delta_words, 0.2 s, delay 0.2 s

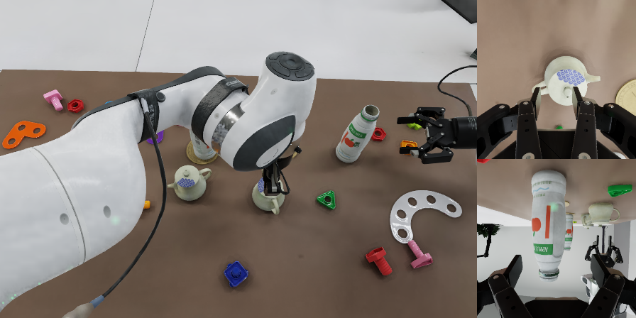R 396 621 435, -93 33 19, -20 0 -98, 88. L 70 636 313, -1 100 -3, -2 3 100, 41. Camera 762, 0 86 51, 100 0 0

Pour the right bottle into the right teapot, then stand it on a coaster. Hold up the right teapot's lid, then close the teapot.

R left 5 down 1 away 8 cw 2 tipleft 1 L right 11 down 3 away 14 tipaway 1 ccw 1 open 1
